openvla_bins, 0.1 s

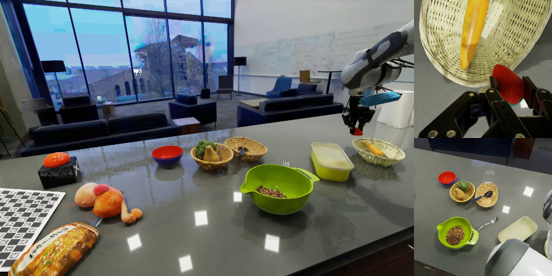R 682 -34 913, 17 91 38, -98 20 -2, 34. Camera 416, -4 -94 -35

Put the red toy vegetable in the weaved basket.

142 131 118 128 142 132 1
